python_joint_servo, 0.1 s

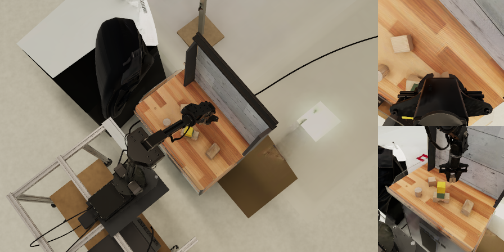R joints 1 14 21 0 54 -42, 319 6 80, 1 0 -100, 68 -73 1, 24. Camera 78 -206 1432, 14 17 -98, 77 -64 0
arm.servo_j([0.012, 0.241, 0.370, 0.003, 0.939, -0.739])
arm.gripper.move(0.024)

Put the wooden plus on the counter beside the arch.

arm.servo_j([0.009, 0.308, 0.362, 0.004, 0.889, -0.711])
arm.gripper.move(0.013)
